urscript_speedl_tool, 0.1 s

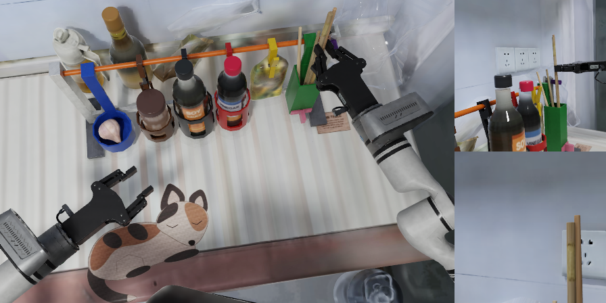R 171 618 393, -43 4 90, 90 -3 43, 13. L -156 684 168, 73 13 67, 67 4 -74, 39. Camera 892, 0 95 31, 100 0 0

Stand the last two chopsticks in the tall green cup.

speedl(in_tool([-0.113, -0.006, -0.001, 0.00, 0.00, 0.00]), a=5) # right
rq_move(231) # right
speedl(in_tool([0.000, 0.000, 0.000, 0.00, 0.00, 0.00]), a=5) # left
rq_move(93) # left
